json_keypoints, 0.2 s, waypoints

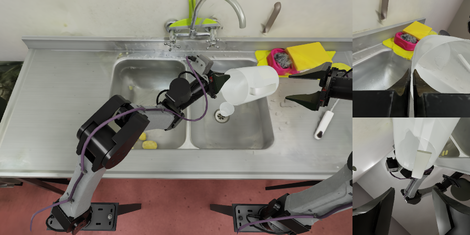R 351 -333 385, 44 77 -46, -63 -10 -77, 59. L 439 -168 309, 57 -80 18, -81 -51 28, 3. Camera 51 -2 864, 39 0 -92, 1 -100 0
{"right": {"points": [299.1, -425.9, 440.3, 376.2, -329.3, 414.7, 326.4, -337.3, 354.6]}, "left": {"points": [371.1, -72.0, 286.6, 430.2, -174.0, 311.9, 448.7, -162.3, 305.6]}}

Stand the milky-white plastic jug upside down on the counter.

{"right": {"points": [296.7, -424.5, 442.4, 373.7, -328.1, 416.2, 323.3, -335.1, 357.5]}, "left": {"points": [371.8, -72.0, 296.3, 429.5, -173.2, 326.9, 446.1, -163.3, 321.9]}}
